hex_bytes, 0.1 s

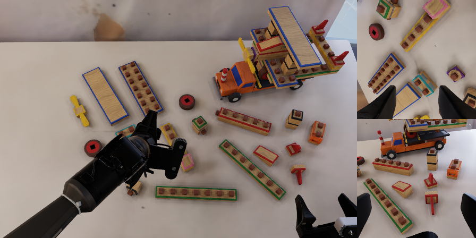R 324 695 168, -10 31 95, 99 12 6, 100. L -73 655 291, 8 86 50, -32 50 -81, 46. Camera 845, 0 88 48, 100 0 0

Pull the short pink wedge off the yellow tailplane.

8008008008008008000009097B68B673E7E19DA89A
